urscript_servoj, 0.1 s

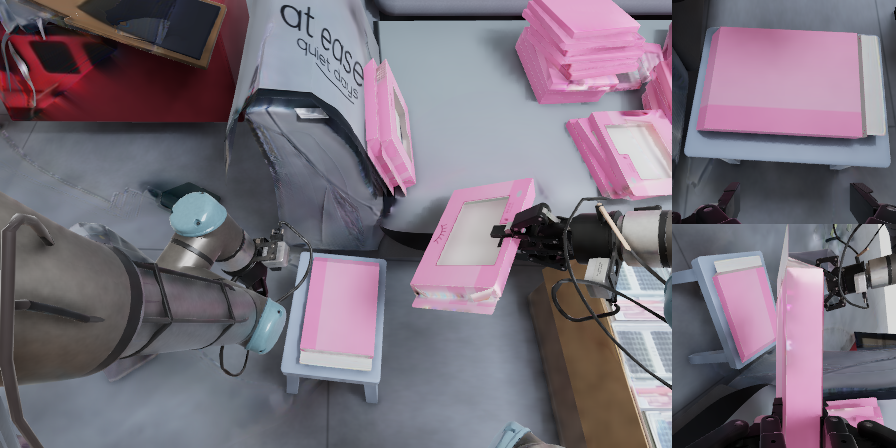R joints 51 -97 136 -116 -40 -18, 450 -239 151, 36 69 -63, 30 55 78, 27. L joints 65 -62 133 -167 -104 -113, 443 174 -70, -1 -26 -97, -100 4 0, 88. Camera 108 29 758, 52 2 -86, 1 -100 -1
servoj([0.8831, -1.6854, 2.3786, -2.0162, -0.7066, -0.3127]) # right
rq_move(175) # right
servoj([1.1334, -1.0765, 2.3139, -2.9119, -1.8119, -1.9792]) # left
rq_move(0) # left

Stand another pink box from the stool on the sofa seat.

servoj([0.8656, -1.7653, 2.5298, -2.5930, -0.7260, 0.3283]) # right
rq_move(176) # right
